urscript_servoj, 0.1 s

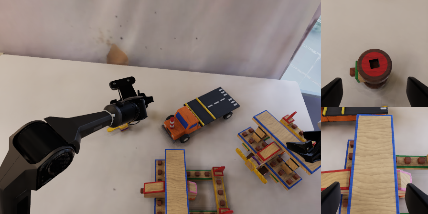R joints -38 101 -68 50 67 -99, 357 -399 178, 51 47 -71, 61 -79 -8, 71. L joints -32 120 -85 54 47 -93, 481 152 107, 62 32 -71, 45 -89 -2, 74. Camera 2 -36 733, 60 8 -79, 13 -99 0
servoj([-0.6605, 1.7630, -1.1872, 0.8697, 1.1725, -1.7260]) # right
rq_move(74) # right
servoj([-0.5617, 2.0938, -1.4815, 0.9360, 0.8156, -1.6207]) # left
rq_move(67) # left

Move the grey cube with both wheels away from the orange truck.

servoj([-0.5569, 2.0887, -1.4856, 0.9534, 0.8050, -1.6372]) # left
rq_move(68) # left
